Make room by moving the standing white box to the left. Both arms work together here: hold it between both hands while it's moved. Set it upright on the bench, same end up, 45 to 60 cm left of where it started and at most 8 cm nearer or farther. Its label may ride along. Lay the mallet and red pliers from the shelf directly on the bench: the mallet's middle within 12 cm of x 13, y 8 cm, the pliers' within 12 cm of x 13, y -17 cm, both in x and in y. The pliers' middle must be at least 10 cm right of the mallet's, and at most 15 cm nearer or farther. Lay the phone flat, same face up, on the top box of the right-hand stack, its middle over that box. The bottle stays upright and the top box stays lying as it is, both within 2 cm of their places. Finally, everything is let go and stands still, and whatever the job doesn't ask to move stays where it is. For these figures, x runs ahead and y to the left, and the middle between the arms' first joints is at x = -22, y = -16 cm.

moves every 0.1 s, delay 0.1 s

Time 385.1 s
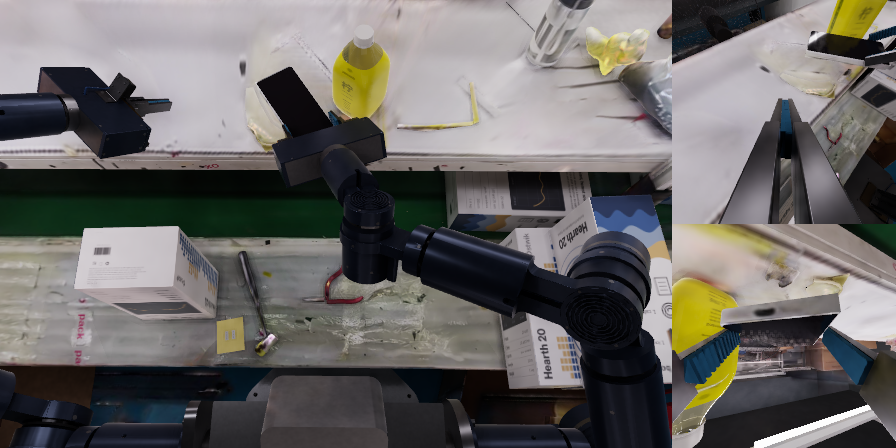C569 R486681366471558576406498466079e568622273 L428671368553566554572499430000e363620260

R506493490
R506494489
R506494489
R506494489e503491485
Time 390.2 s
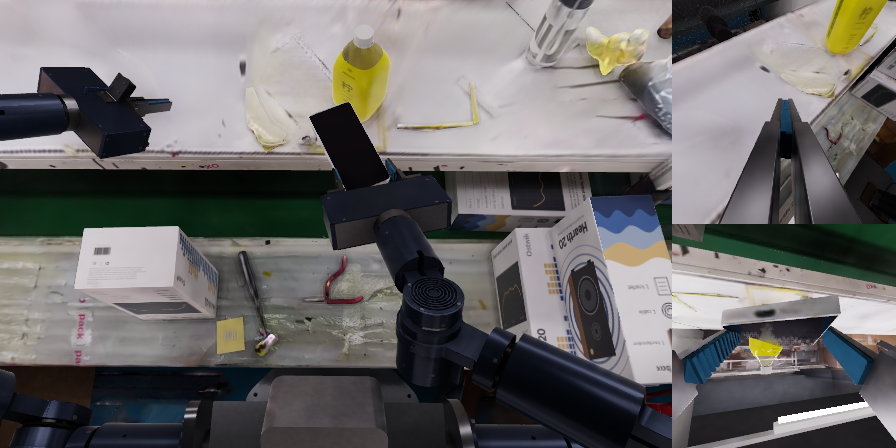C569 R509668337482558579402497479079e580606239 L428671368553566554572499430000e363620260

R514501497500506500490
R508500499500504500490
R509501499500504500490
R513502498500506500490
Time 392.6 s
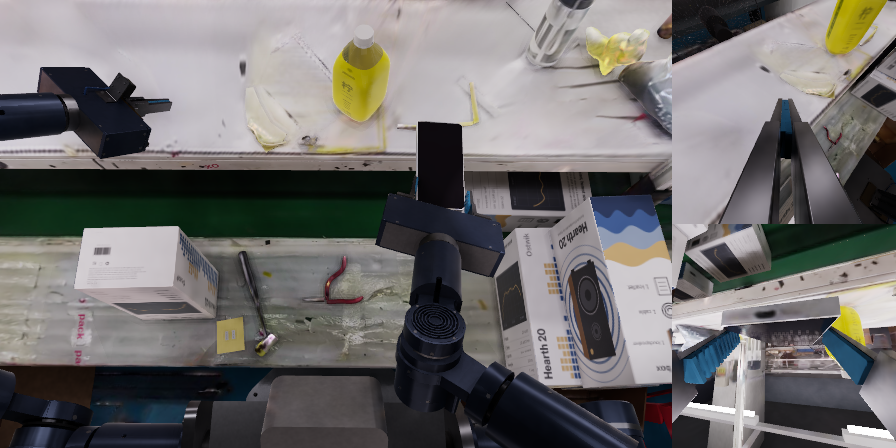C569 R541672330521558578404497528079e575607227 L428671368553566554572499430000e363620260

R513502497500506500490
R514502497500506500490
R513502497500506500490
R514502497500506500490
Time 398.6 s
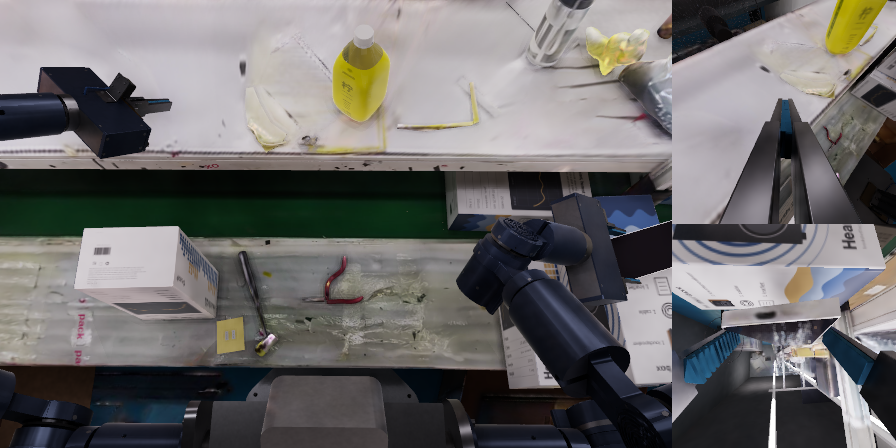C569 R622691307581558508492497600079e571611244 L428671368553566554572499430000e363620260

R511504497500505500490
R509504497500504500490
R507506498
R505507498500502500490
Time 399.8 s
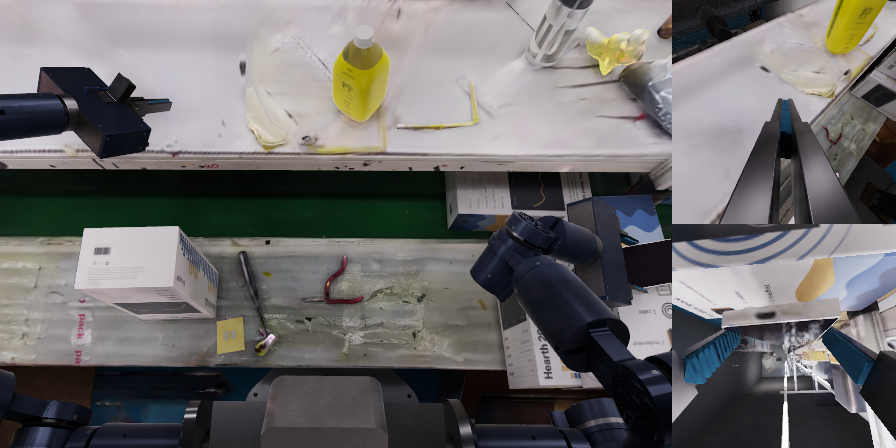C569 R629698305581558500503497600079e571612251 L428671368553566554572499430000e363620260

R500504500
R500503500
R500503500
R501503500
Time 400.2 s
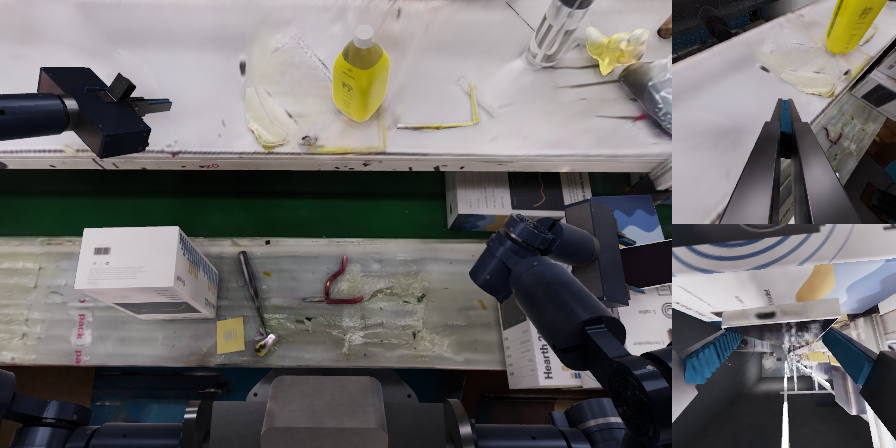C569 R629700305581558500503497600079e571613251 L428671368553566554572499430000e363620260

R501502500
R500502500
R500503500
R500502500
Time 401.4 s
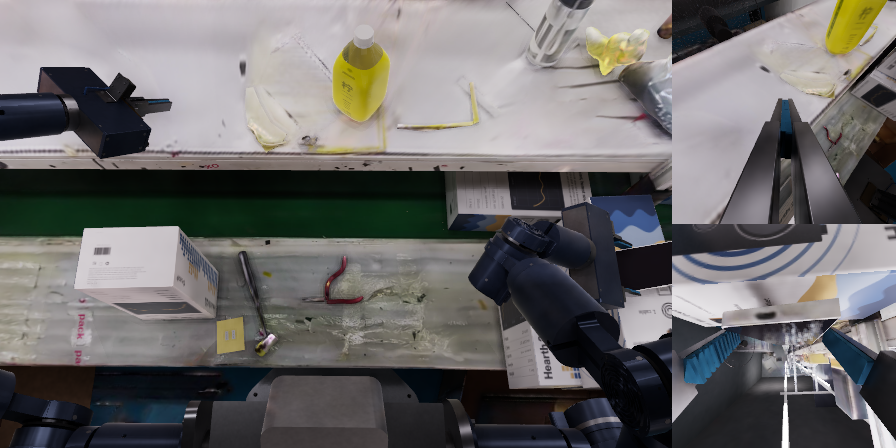C569 R629703305581558500503497600079e570613253 L428671368553565554572499430000e363620260

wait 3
R500504500
R501509500
R501511500
R501510500
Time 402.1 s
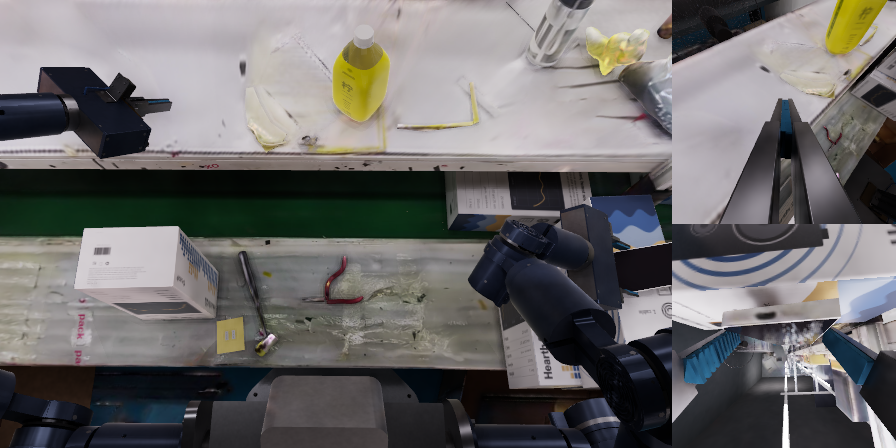C569 R629705305581558500503497600079e569614254 L428671368553565554572499430000e363620260

R500510501
R500511501
R500510500
R500508500
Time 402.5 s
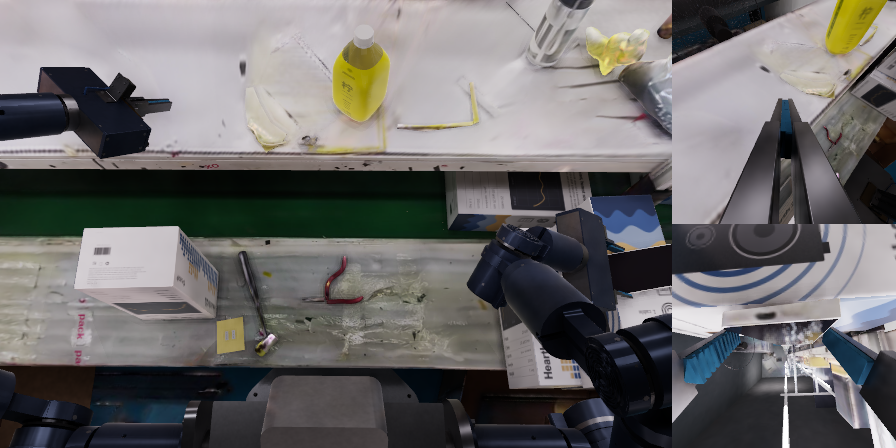C569 R629710305581558500503497600079e568616257 L428671368553565554572499430000e363620260

R500504500499500500514
R500501500499500500513
R500500500500500500509
hold
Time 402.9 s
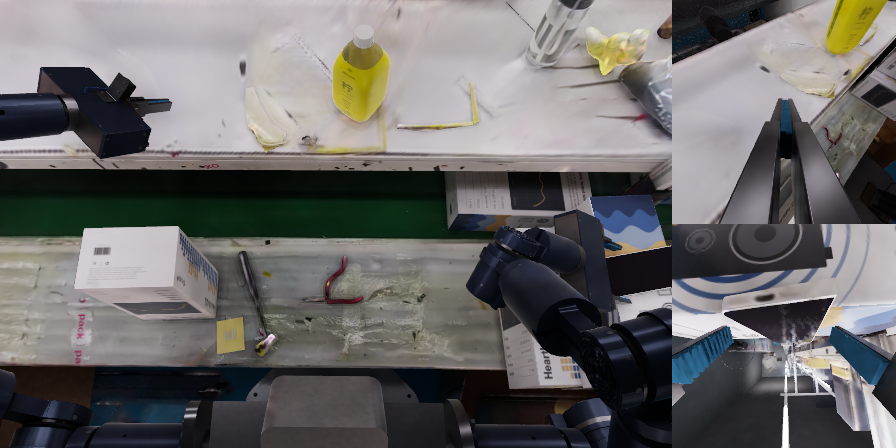C569 R629711305581558499503497600093e567616258 L428671368553565554572499430000e363620260

hold
hold
R500487500
R500472499
R493464500
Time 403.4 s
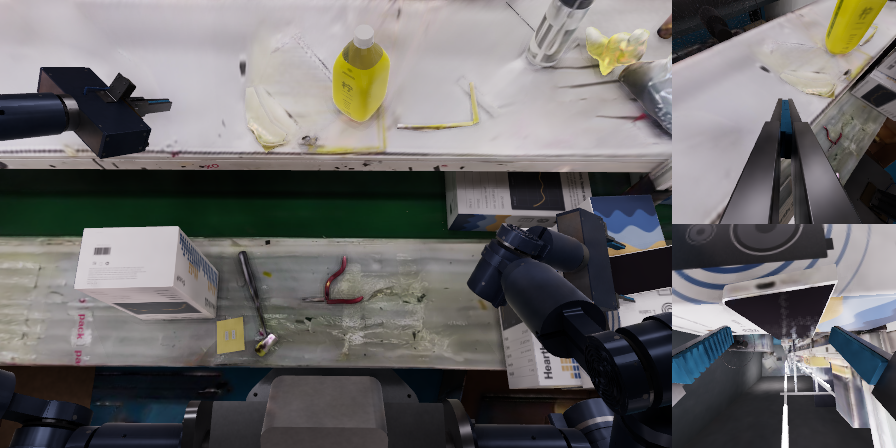C569 R630707305582558499503498600092e568615256 L428671368553565554572499430000e363620260

R487461500
R484459500
R482458500
R488476500
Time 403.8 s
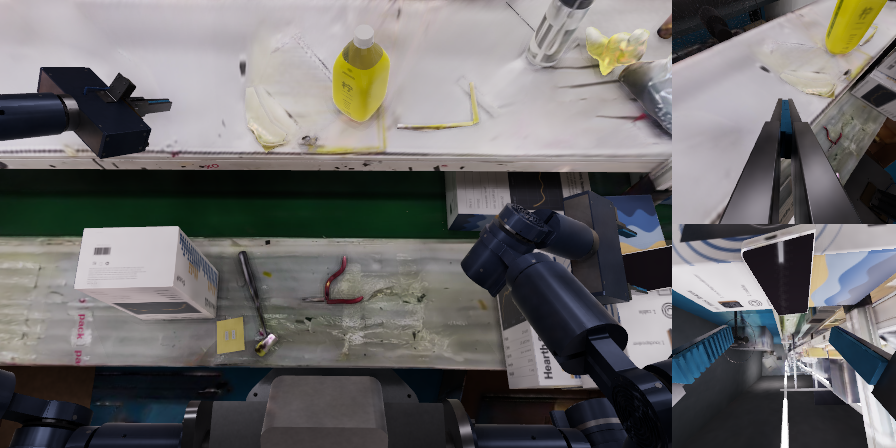C569 R624690305582558499503498600092e571612248 L428671368553565554572499430000e363620260

R497495500
hold
hold
L500500500500499500540
L500500500500499500540
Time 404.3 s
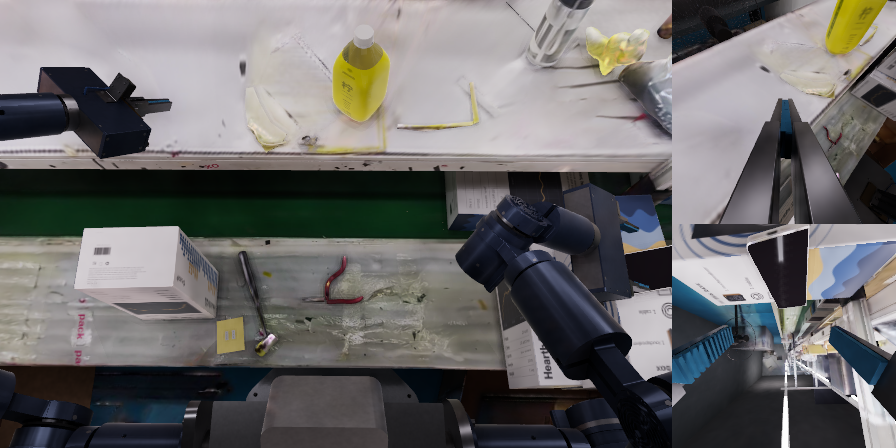C569 R622686305582558499503497600092e571611246 L428671368553566554572499431008e363620260

L500499500500500500540
L500500500500500500540
L500501500500500500540
L500500500500500500520
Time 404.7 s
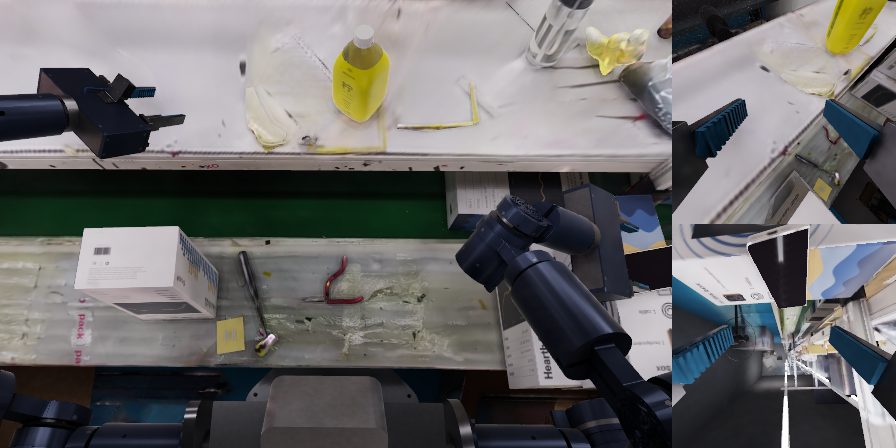C569 R622686305582558499503497600092e571611246 L427671368553566554572498431080e363620260

hold
hold
hold
hold
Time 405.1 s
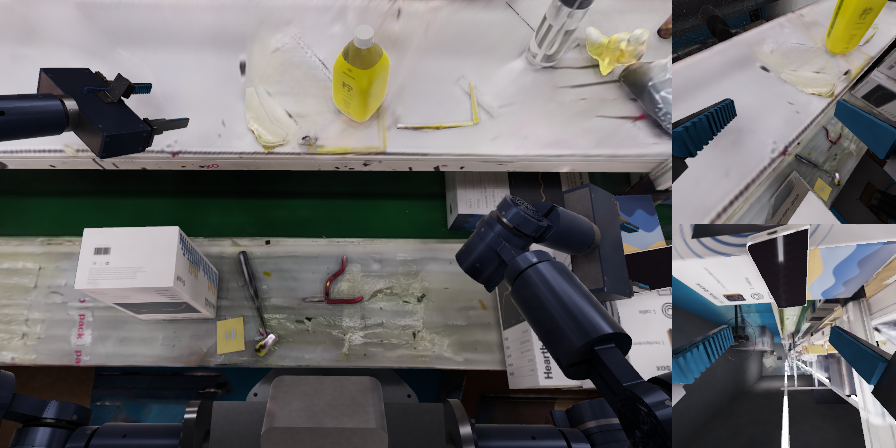C569 R622686305582558499503497600092e571611246 L427671368553566554572498431092e363620260

hold
hold
hold
hold
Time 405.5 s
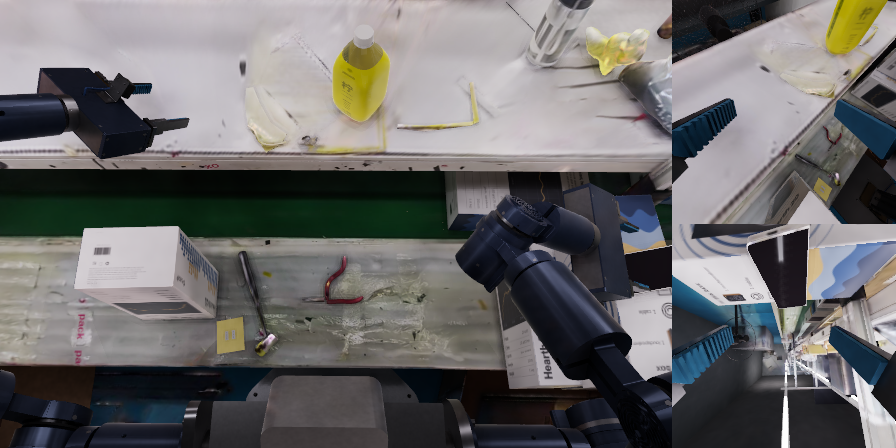C569 R622686305582558499503497600092e571611246 L427671368553566554572498431092e363620260

hold
hold
hold
hold
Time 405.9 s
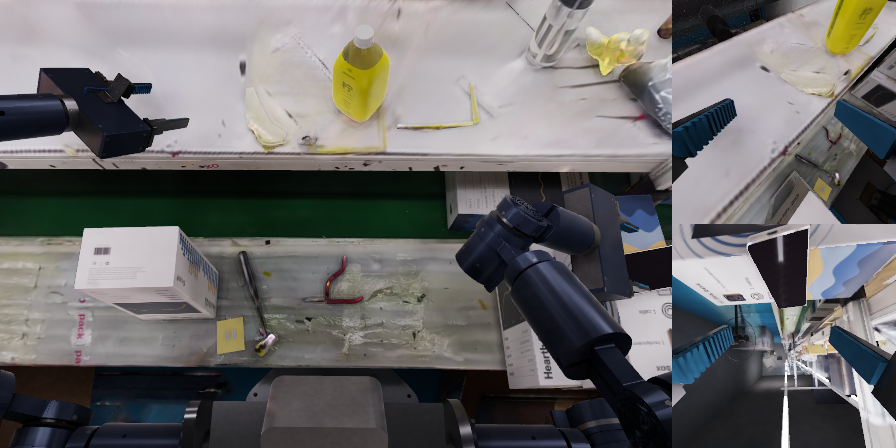C569 R622686305582558499503497600092e571611246 L427671368553566554572498431092e363620260

hold
hold
hold
hold
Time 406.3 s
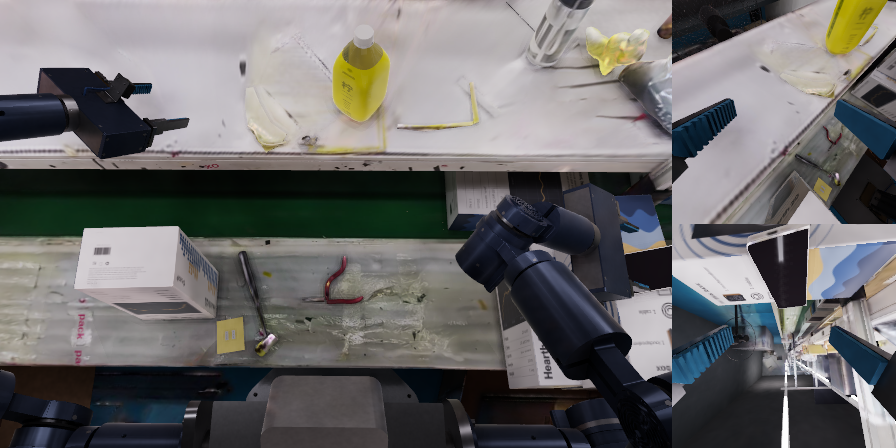C569 R622686305582558499503497600092e571611246 L427671368553566554572498431092e363620260

done
